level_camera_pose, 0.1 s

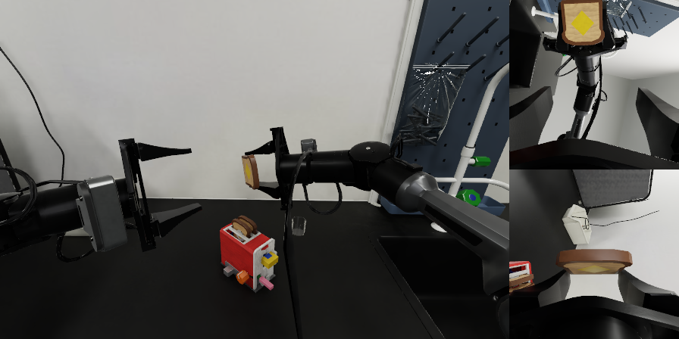R 0 197 470, -86 23 46, -14 -96 23, 61. L -103 163 340, 90 -1 43, -11 -97 21, 85. Camera 531, 0 39 92, 100 0 0
R500549367414523546486404523061 L474541335590499543489403521085

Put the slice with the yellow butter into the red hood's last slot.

R495549364410521537488404526020 L474543342590500543487404526086
